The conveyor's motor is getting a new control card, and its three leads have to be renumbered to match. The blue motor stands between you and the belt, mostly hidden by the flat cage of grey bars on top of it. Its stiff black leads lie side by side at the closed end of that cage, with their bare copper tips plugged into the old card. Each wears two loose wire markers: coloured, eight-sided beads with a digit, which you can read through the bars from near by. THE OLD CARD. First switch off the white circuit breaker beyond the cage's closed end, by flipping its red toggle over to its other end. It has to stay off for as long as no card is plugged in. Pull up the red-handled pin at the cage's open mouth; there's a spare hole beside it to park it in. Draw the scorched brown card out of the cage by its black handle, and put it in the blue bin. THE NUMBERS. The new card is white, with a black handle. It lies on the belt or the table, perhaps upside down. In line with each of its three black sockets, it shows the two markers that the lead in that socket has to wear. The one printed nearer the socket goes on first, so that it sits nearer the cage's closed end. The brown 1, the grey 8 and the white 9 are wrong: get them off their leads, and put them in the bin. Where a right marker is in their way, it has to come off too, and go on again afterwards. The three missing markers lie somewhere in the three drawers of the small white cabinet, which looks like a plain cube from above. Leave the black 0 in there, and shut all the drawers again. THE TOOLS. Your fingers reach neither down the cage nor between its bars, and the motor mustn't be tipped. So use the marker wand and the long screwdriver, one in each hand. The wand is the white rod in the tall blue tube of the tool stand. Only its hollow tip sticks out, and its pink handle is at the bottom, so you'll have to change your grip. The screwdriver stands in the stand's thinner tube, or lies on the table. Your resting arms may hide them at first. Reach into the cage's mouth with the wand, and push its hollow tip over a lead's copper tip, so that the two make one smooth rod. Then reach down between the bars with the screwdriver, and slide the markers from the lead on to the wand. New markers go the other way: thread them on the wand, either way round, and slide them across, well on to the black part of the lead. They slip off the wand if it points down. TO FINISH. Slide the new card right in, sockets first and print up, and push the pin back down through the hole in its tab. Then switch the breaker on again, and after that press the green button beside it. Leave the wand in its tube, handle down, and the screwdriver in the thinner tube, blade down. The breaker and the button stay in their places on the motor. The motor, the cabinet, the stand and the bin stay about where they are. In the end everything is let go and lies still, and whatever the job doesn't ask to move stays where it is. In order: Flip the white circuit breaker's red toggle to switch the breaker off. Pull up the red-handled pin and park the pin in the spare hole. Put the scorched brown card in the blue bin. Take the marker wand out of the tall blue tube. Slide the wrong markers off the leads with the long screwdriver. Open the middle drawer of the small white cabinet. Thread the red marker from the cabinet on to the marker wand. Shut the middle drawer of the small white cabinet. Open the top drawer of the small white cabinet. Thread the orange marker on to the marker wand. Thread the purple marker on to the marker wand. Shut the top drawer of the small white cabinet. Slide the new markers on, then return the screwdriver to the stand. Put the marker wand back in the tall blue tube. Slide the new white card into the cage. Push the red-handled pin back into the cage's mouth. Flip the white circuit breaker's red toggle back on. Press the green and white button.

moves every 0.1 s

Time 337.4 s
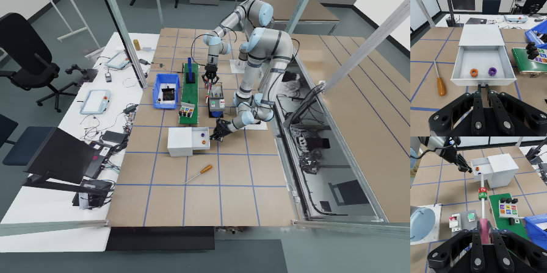C561 R516693464493586450401500515021 L519724373436577496494500600015

L503499501
L502500500
L501500500
hold
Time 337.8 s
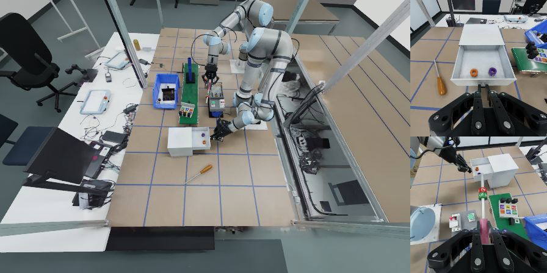C561 R516693464493586450401500515021 L520724373436577496494500600015

hold
L500500500500500500520
L500499500500500500520
L500499500500500500520
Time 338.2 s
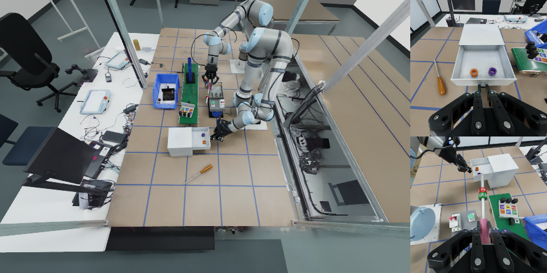C561 R516693464493586450401500515021 L520724373436577496494500600018

L500500500500500500520
L500500500500500500514
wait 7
L503495500
L506491500500500499500
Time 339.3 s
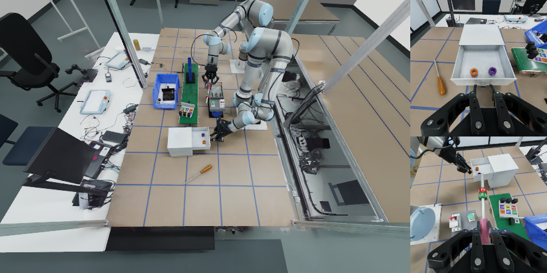C561 R516693464493586450401500515021 L520724373436577496494500600035

L506488500500501496500
L505486499500502493500
L502483499500504486500
L499480498500506480500
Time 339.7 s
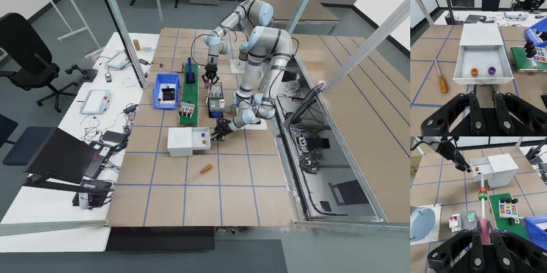C561 R516693464493586450401500515021 L521721372440580497495501600035

L497478498500506476500
L496477497500507474500
L494479497499506475500
L492482496499506478500
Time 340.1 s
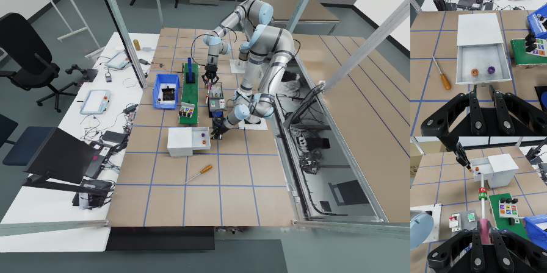C561 R516693464493586450401500515021 L520716372458591499501501600035

L489487495500505481500
L487491494500504483500
L485495493500503486500
L485498493500503488500
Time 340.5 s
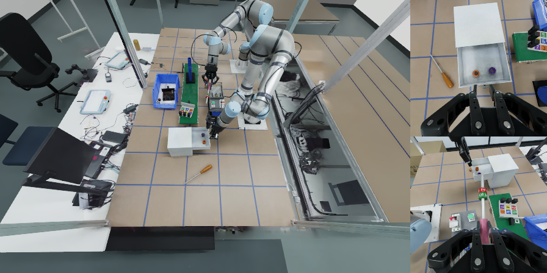C561 R516693464493586450401500515021 L518713370471596500505501600035

L486500494500502490500
L487500494500502492500
L487501495500502493500
L488501495500502493500
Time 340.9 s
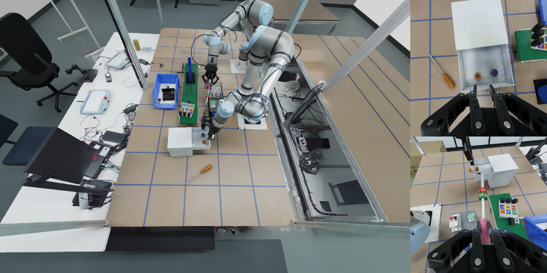C561 R516693464493586450401500515021 L514713368478598500507501600035

L489501496500502494500
L490501496500501494500
L491501497500501495500
L492501497500501496500
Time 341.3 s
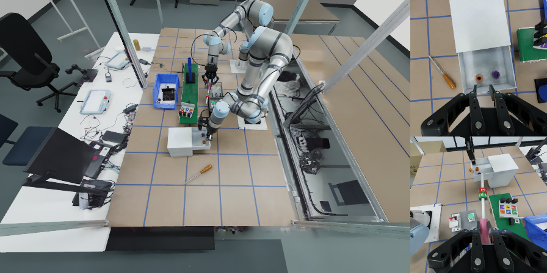C561 R516693464493586450401500515021 L512713367483598500508501600035

L493501497500501496500
L494501498500501496500
L494500498500501497500
L495500498
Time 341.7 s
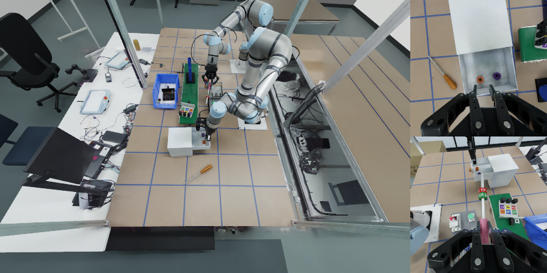C561 R516693464493586450401500515021 L510713367486599500509501600035

L495500499501501497500
L496501499
L496501499
L496501499500500498500
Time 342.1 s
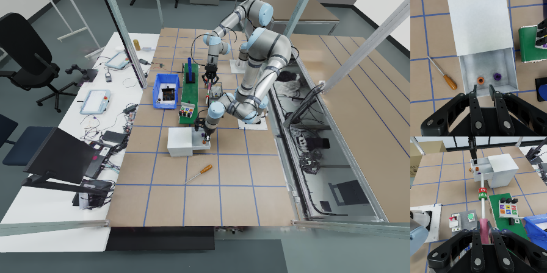C561 R516693464493586450401500515021 L509714366488599501510500600035

L496501499
L496500499500500498500
L496500499
L496500499500501497500
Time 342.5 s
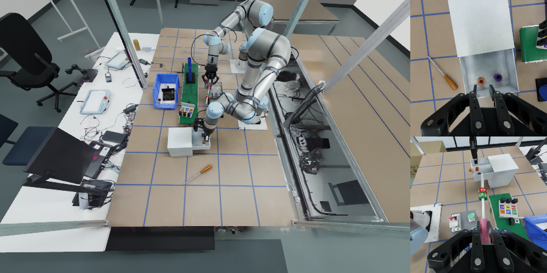C561 R516693464493586450401500515021 L509714366489599501510500600035

L496500499
L496501499
L496501499500500497500
L497501499
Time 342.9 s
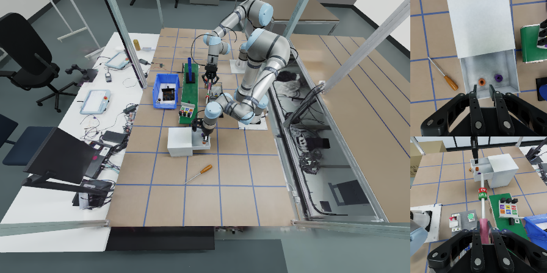C561 R516693464493586450401500515021 L508714365491600500510500599035

hold
hold
hold
hold
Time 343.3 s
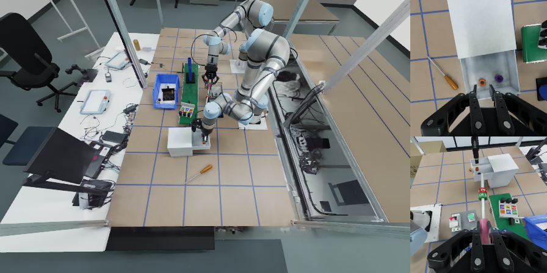C561 R516693464493586450401500515021 L507714365492600500510500599035

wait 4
L501505500
L501510500500501501500
L501511500
L500514500
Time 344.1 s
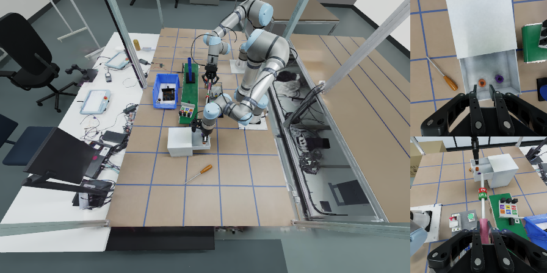C561 R516693464493586450401500515021 L507715365492600501510500599035

L500514500
L500515500
L500512500
L501511500
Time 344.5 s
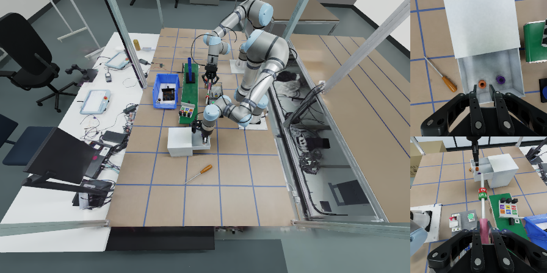C561 R516693464493586450401500515021 L507718365492600501511500599035

L501511500
L501511500
L501511499
L500508499
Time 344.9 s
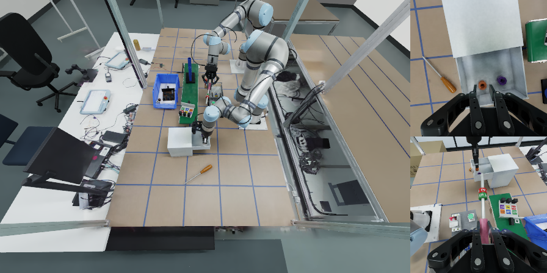C561 R516693464493586450401500515021 L507721365492600501511500599035

L500508499
L500507500
L500507500
L500507500
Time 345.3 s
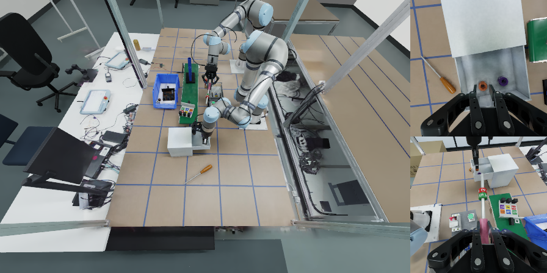C561 R516693464493586450401500515021 L507722365492600501511500599035

L500507500
L500506500
L500505500
L501505500
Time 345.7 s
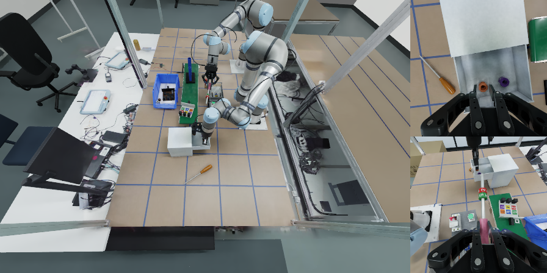C561 R516693464493586450401500515021 L507724365492600501511500599035

L501505500
L501505500
L500505500
L500505500
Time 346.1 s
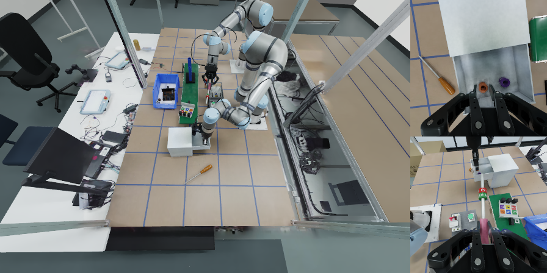C561 R516693464493586450401500515020 L507725365492600501511500599035

L500505500
L500505500
L500505500
L500505500
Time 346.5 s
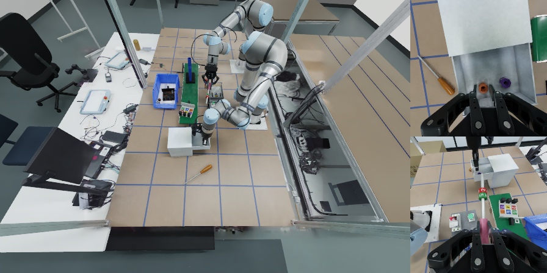C561 R516693464493586450401500515020 L507726365492600501511500599035

L500504500
L500503500
L500502500
hold
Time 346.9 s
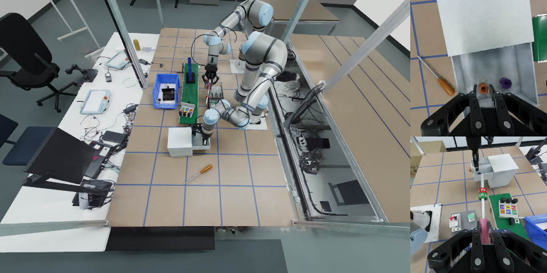C561 R516693464493586450401500515020 L507727365492600501511500599035

hold
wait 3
L501500500500501500465
L501500500500501500465
L500500500500501500465
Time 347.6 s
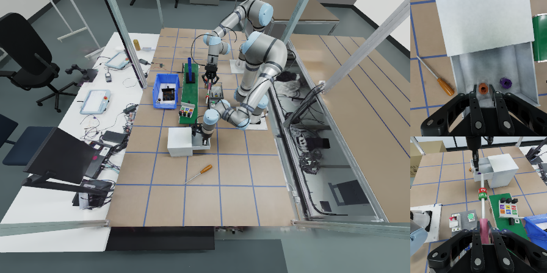C561 R516693464493586450401500515020 L507727365492600501511500599029

hold
L500499500500500500476
L500499500500500500476
L500499500500500500476
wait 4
L500482500
L500465500
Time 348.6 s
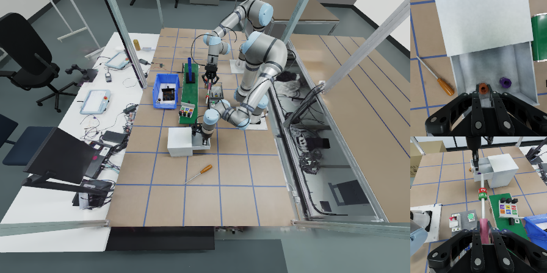C561 R516693464493586450401500515020 L507726365492600501512500599024

L500450500502498498490
L500441500503496495490
L501451500507491490490
L501463501511487486490
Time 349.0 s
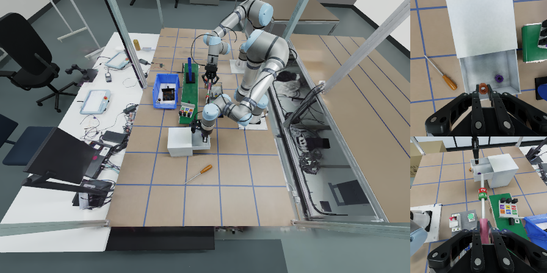C561 R516693464493586450401500515020 L507714365495600503508497600024

L502477502513484482490
L502489502515482480490
L502495502516482479490
L502498502517481478490
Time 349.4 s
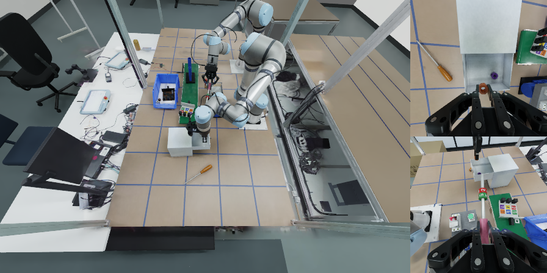C561 R516693464493586450401500515020 L508709365509598516493485599024

L501500502517481478490
L501501502517481478490
L501501502517481478490
L501501502517481478490
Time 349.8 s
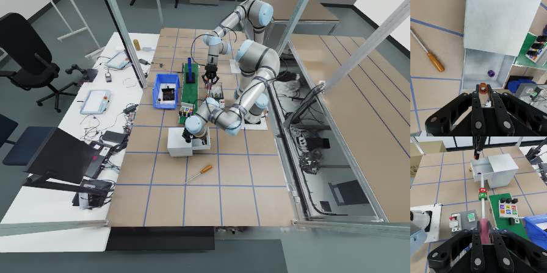C561 R516693464493586450401500515020 L508709366523592532474474593024

L501501502517481478490
L501500502517480478490
L501500502517480478490
L501500502517480477490
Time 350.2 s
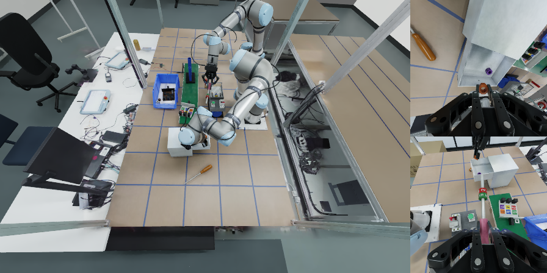C561 R516693464493586450401500515020 L508708366532581548454468583024

L500500502517481477490
L500501501517481477490
L500501501513485483490
L500501500509490488490
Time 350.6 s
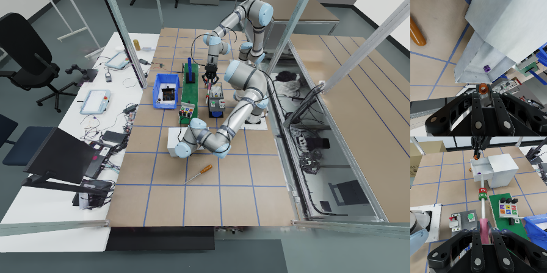C561 R516693464493586450401500515020 L508708367537568564437468571024

L500502500505494493490
L500502500502497497490
L500502500
L500502500
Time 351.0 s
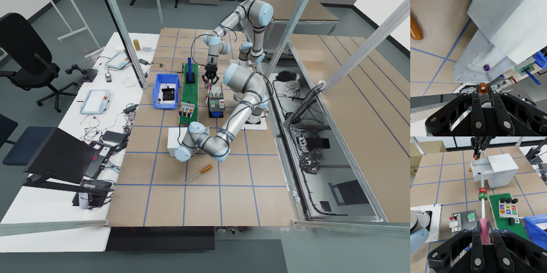C561 R516693464493586450401500515020 L508708367537565567433468567024

L500502500
L500502500
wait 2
L501495513503497497490
L504480545511488490490
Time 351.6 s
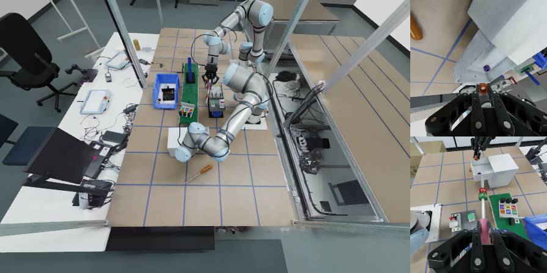C561 R516693464493586450401500515020 L509708368537564568432469566024

L506457586521477479490
L505430621531466466490
L503436604526470470490
L499423609529467462490
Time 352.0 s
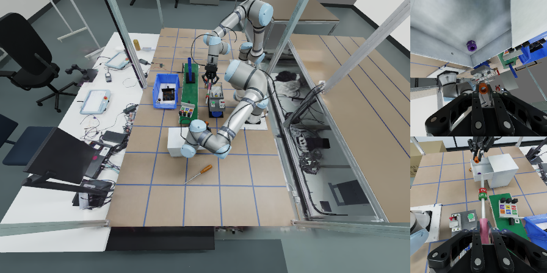C561 R516693464493586450401500515020 L510697391530541586414474543024

L494422598528469460490
L493430582525474464490
L494447558518481473490
L495466535512489483490
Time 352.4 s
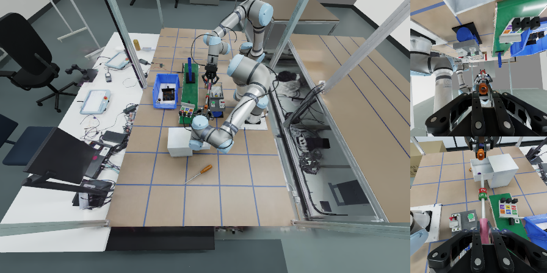C561 R516693464493586450401500515020 L509681411518514597402495519024

L497480519506494490490
L499489510503497495490
L499493505
L500496503
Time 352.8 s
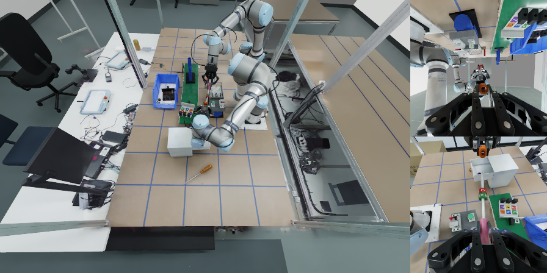C561 R516693464493586450401500515020 L508678414515509598401500515024

L500497502
hold
hold
hold
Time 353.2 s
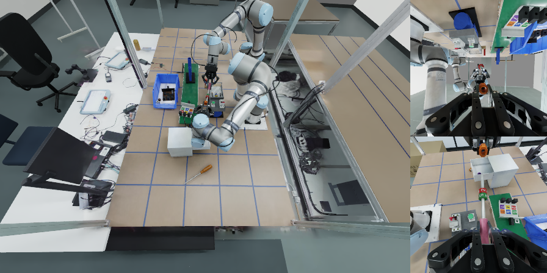C561 R516693464493586450401500515020 L508677414515509599401501515024

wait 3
L500506500
L500510502
L501514504
L501518505
L501519506
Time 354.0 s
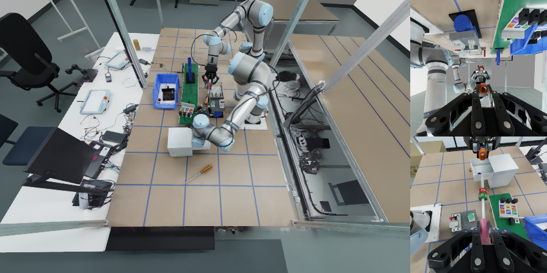C561 R516693464493586450401500515020 L508680415515510598401500515024

L501520506
L500521507
L500521507
L500521507
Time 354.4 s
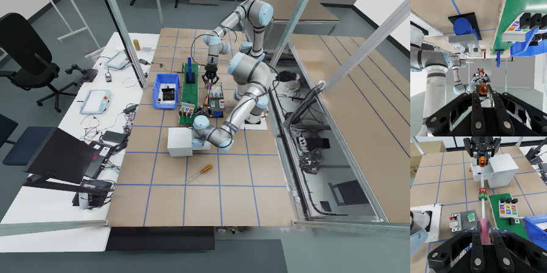C561 R516693464493586450401500515020 L509684417515510598401500515024

L501521507
L501518507
L501515508
L501511508
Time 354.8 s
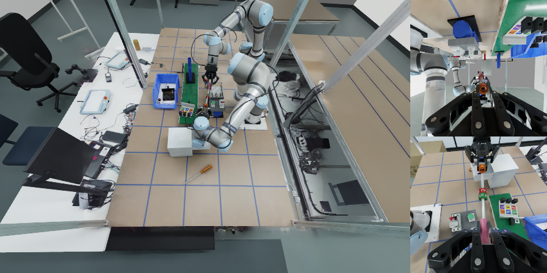C561 R516693464493586450401500515020 L509688418515510598401500515024

L501507509
L501505507
L500502505
L500501505
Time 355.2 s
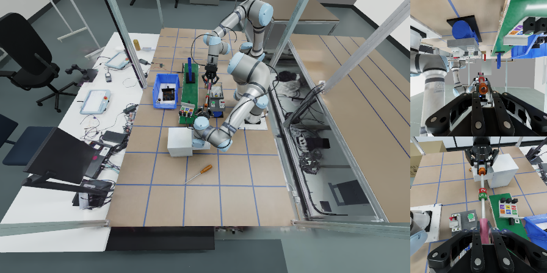C561 R516693464493586450401500515020 L509690420515509598401500515024

L500500506
L501500507
L501500508
L501500508
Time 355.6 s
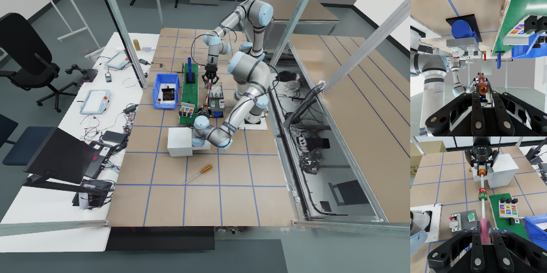C561 R516693464493586450401500515020 L509690421515509598401500515024

L501500509
L501500510
L501500510
L501500510
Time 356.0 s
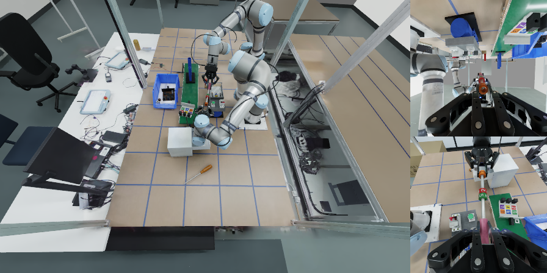C561 R516693464493586450401500515020 L510690423515509598401500515024

L501500508
L501499507
L501498507499500500490
L501497506
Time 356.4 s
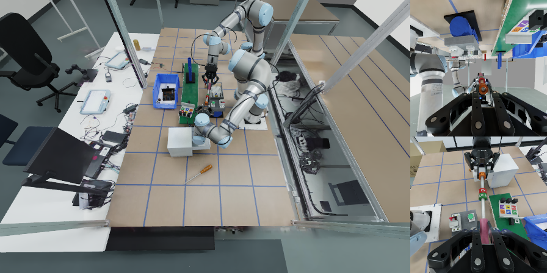C561 R516693464493586450401500515020 L510690425515510598401500515024

L501497506
L501497505498500500490
L501497505
L501497505
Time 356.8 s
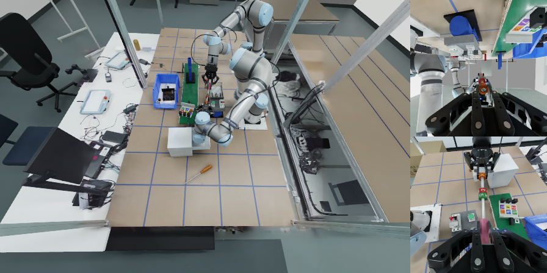C561 R516693464493586450401500515020 L510689426515511598401500515024

L501498504498499500490
L500498504
L500498504
R500500500501500500490 L500498504
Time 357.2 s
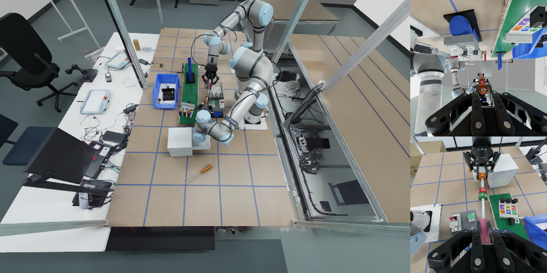C561 R516693464493586450401500515020 L510689427514512598401500515024

L500498504499500500490
L501497504
L501497504498500500490
L501497504
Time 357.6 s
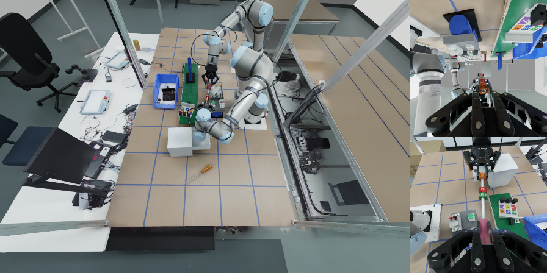C561 R516692464492587451401500515020 L510688428515513598401500515024

L501498504
L500498503
L500499502
hold
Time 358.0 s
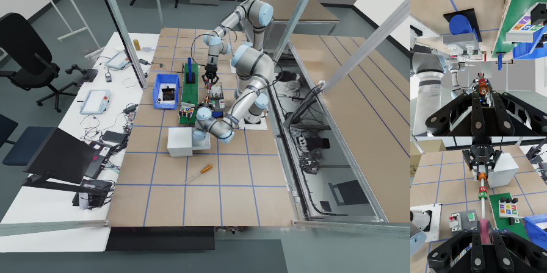C561 R516693464493587451401500515020 L511688429514514598401500515024

hold
hold
L500500501500500500514
L500500501500500500511
L500500500500500500511
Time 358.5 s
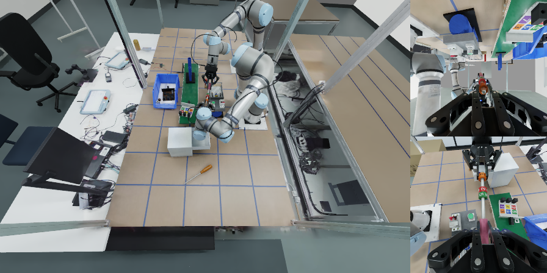C561 R516693464493587451401500515020 L511688429514514598401500515025

L500500500500500500511
L500500500500500500509
hold
hold
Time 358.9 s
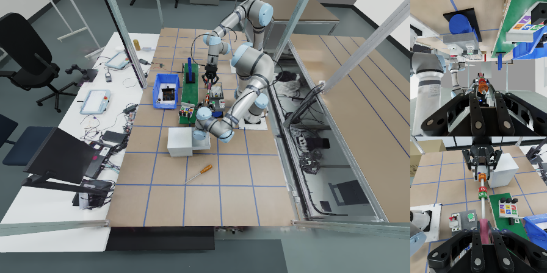C561 R516693464493587451401500515020 L511688429514514598401500515034

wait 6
L500488498
L500476496
L499473493
L499473491
L498478488
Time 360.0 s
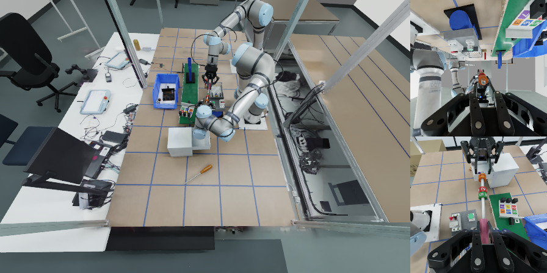C561 R516693464493587451401500515020 L510682428514514598401500515034

L498482484
L498487486
L498491484499501502500
L498495483498502503500
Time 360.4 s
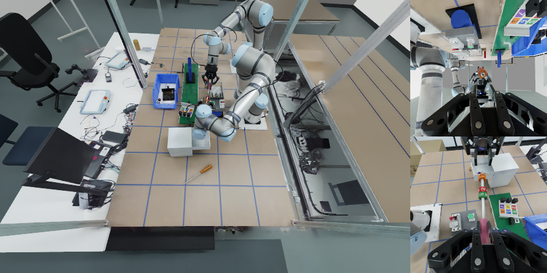C561 R516693464493587451401500515020 L510678425515515598401499515034

L498500482497505505500
L499503482496508508500
L499508482494511511500
L499512481492515515500
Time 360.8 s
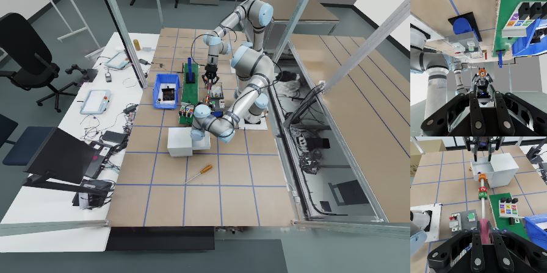C561 R516693464493587451401500515020 L510679421519520596402494521034

L499512485492513513500
L499514484491515515500
L499515483491516516500
L499513486492513513500
